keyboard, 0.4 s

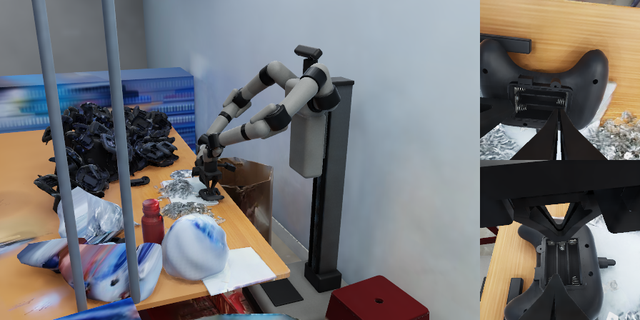R -139 789 1829, 30 55 -78, -94 2 -34, 0. L -126 783 1779, -3 100 3, 42 4 -91, 2. Camera 832, 0 34 94, 100 0 0

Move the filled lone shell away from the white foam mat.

R> a24 r24 w34 L> d1 r2 w3 q10 l1 z4
